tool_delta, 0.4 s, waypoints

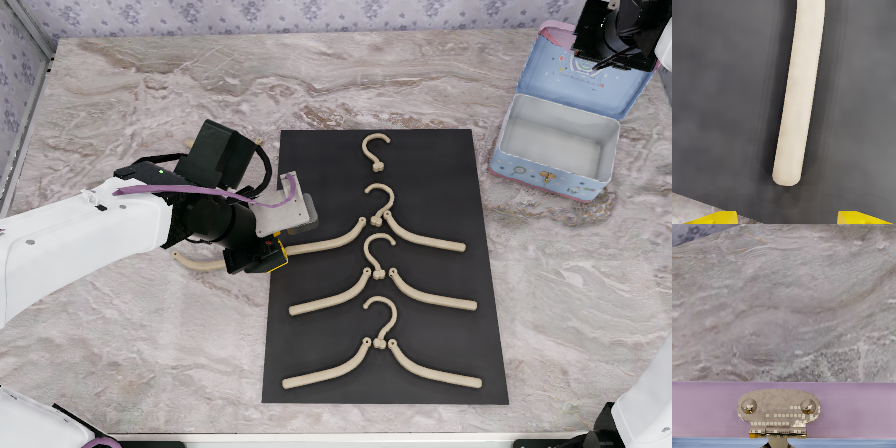R 358 515 527, 26 75 61, 92 -1 -38, 17. L -103 651 292, 41 90 16, 30 3 -95, 31. Camera 704, -2 90 44, 100 2 0

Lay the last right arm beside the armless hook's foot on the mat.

R493500497500504499496 L452482469504525514501
